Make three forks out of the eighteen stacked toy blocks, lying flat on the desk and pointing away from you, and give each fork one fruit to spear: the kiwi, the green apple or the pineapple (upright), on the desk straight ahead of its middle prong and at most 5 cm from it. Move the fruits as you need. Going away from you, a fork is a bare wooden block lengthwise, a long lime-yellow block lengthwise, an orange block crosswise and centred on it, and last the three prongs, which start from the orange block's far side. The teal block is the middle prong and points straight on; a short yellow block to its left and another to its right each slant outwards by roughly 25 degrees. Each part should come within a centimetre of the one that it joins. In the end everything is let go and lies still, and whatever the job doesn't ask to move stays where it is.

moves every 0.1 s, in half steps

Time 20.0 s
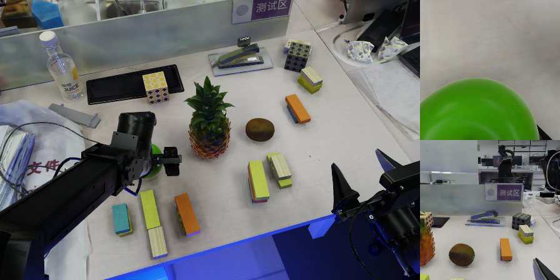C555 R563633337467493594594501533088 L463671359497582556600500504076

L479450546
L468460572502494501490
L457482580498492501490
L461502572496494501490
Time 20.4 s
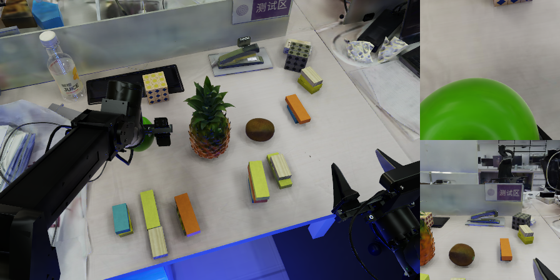C555 R563633337467493594594501533088 L456665374495581558600500509076

L469510560496496501490
L484526535
L494540515
L498534506
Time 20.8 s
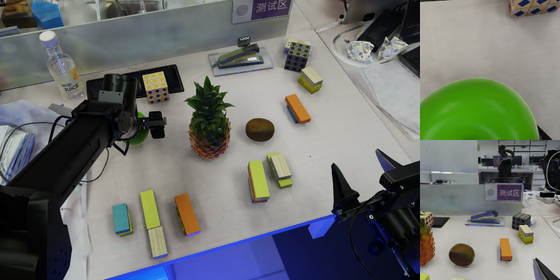C555 R563633337467493594594501533088 L453671380494583556600501510076

L501524504
L501508504
hold
hold
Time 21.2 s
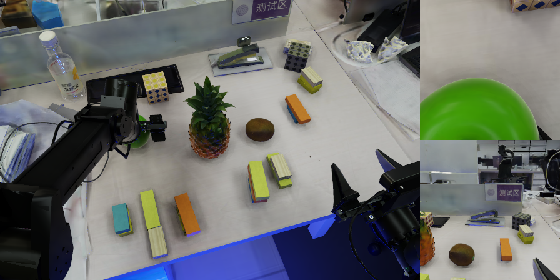C555 R563633337467493594594501533088 L453673380494583556600500510076

hold
hold
L500498500502500499514
L500498500502500499513
L500496500500500500511
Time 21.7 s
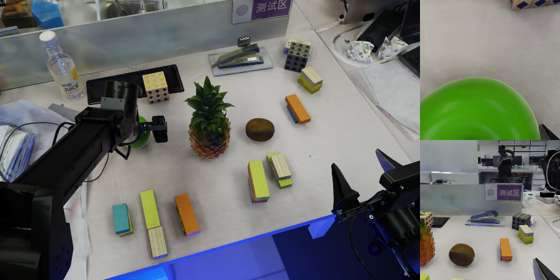C555 R563633337467493594594501533088 L453674380494582556600500510086

L499492502
L500492500
hold
hold
L499482487
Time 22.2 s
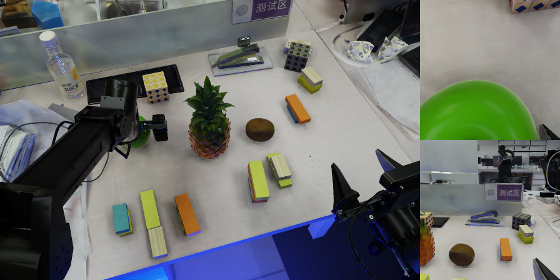C555 R563633337467493594594501533088 L453673380494582556600500510087

L502468476
L510432455504502501500
L516406440508504500500
L539390432525518501500
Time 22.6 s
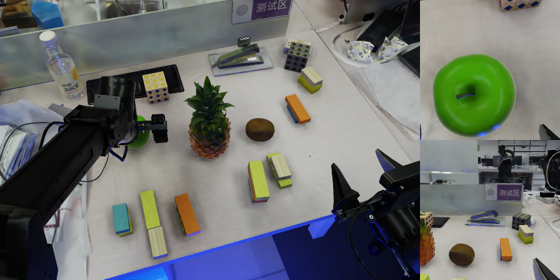C555 R563633337467493594594501533088 L456661371496580559600500506087

L559388429539530500500
L585392438551542497500
L604392448560550494500
L605408456555546490500
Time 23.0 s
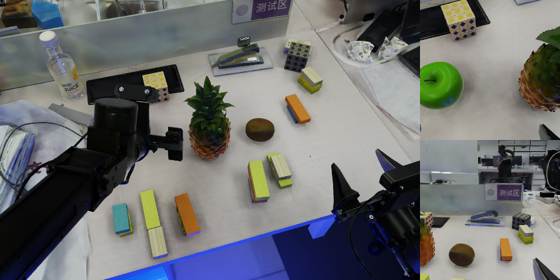C555 R563633337467493594594501533088 L471643358516560579598499480087

L601420463549540488500
L586436474536528489483
L572448478527522491483
L550464485518514495490
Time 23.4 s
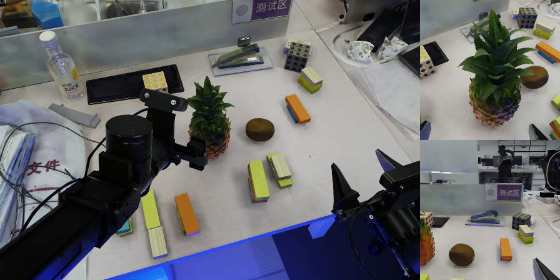C555 R563633337467493594594501533088 L487633353534541585593500463071

L534474489511508497500
L518484495505502497500
L507490498
L499490502
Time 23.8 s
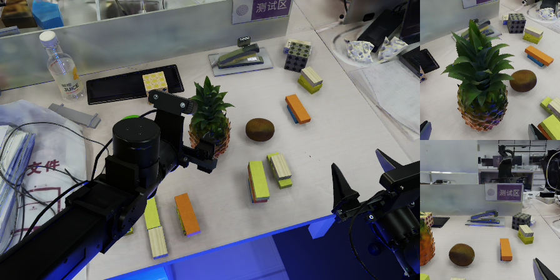C555 R563633337467493594594501533088 L490631352536539585592500460070

L499490502
L499490502
L499492502
L499492502
L499492502
L499492502
L499492502
L500494500
L500496500
hold
